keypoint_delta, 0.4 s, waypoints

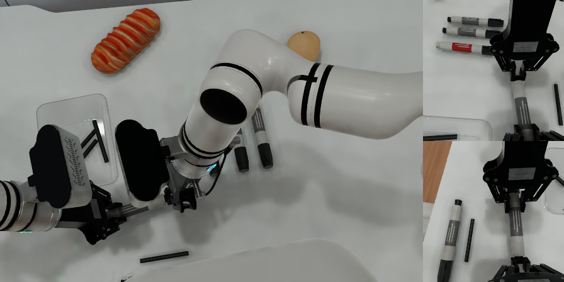R -61 723 195, -26 96 -9, -30 1 95, 12. L -146 725 166, 46 88 15, 32 0 -95, 19. Camera 774, 0 93 37, 100 0 0

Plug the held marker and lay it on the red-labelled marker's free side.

R508498502493498504495498495 L504498500496499519508499484
